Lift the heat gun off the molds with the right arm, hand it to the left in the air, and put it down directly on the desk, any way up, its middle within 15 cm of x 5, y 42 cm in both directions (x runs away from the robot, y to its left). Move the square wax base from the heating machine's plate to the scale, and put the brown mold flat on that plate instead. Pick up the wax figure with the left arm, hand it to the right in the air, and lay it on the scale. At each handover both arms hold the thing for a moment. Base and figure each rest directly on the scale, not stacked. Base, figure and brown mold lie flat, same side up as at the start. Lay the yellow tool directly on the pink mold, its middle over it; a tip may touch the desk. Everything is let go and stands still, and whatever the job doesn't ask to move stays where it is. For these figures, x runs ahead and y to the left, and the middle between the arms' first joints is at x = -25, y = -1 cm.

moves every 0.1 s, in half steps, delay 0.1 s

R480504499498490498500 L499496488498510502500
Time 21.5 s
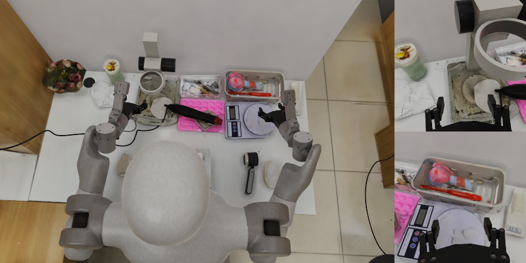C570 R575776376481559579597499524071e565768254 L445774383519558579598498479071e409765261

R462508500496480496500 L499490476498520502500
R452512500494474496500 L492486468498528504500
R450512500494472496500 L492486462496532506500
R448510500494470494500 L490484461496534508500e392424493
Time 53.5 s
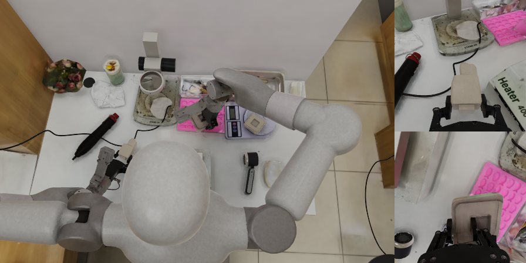C570 R511775356484598493461500592028e584682320 L436791335537555575590499456045e364695269

R482466467502506500490 L503484530502524502490
R476466453500512500490 L510482533500530502490
R478470461500508502490 L503480532504522502490
R480478459502506500490 L507480530504522502490
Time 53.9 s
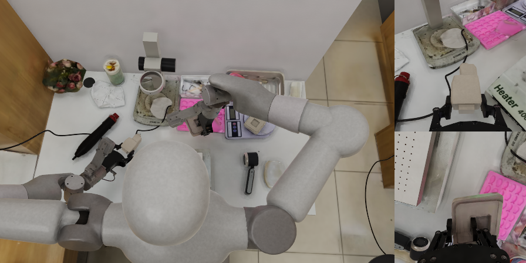C570 R508770349483598493466501594028e586680318 L438788340549555568581499442045e364690270

R474482447502510500490 L517480531502530502490
R476486455500506502490 L511482531502522502490
R476492455500506500490 L515482531502522500490
R471496443500510500490 L527478529502530500490
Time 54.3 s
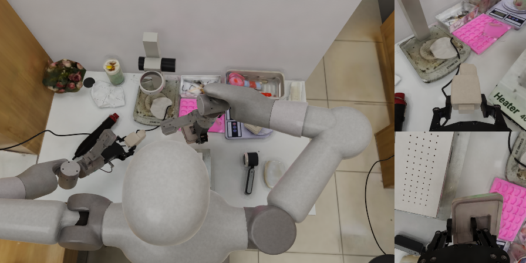C570 R503767340483599496473499596028e587680317 L442786343561555556568499427045e364690270

R474500449 L519478531504522500490
R476502449498504500490 L527478527504522500490
R471502441500508500490 L543478524502528500490
R474502449500504502490 L535476526502522498490
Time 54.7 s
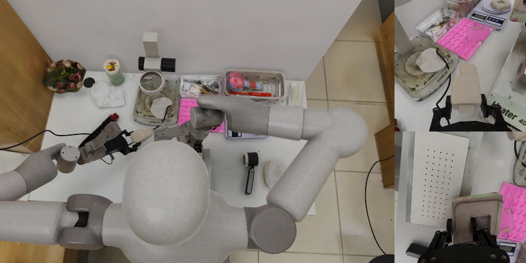C570 R498766329483599497479499598028e586683319 L449782347571556543552499414045e364698269

R474504449498504502490e485514513 L541476526502520498490
R473504445498508500490e471484515 L555478521502526500490
R476502451500504498490 L555472523504522496490
R485510469502502498490 L557470523504522496490
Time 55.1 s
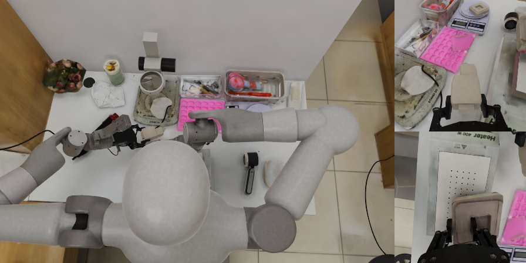C570 R493767319483598497484500599028e582685321 L459778350578555530536499407045e366713270

R485518473500502500490 L559474519502524498490
R487522473500502500490e480492509 L561474519502522496490
R493516482e482476505 L535482514502512498490
R498512496 L530486511500510498490
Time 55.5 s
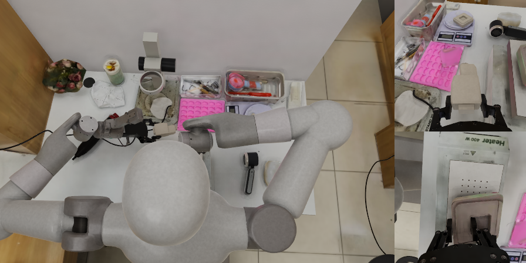C570 R491770314482598497486500599028e579683323 L470774352582554519522500402045e371727276

R500512502 L528490507500512500490e523536527
R500512500e486470497 L530488507500512498490
R500510500e482458497 L524488509500508498490
R502506506 L518492509500506500490
